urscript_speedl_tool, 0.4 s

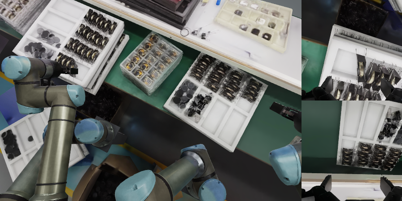R 473 579 115, 21 87 44, -90 0 43, 88. L -411 768 363, 5 91 41, -99 0 14, 88. Camera 1000, 0 97 26, 100 0 0

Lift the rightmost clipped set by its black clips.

speedl(in_tool([0.000, 0.000, 0.000, 0.00, 0.00, 0.00]), a=5) # right
rq_move(0) # right
speedl(in_tool([0.045, 0.024, 0.015, -0.03, -0.01, -0.05]), a=5) # left
rq_move(0) # left
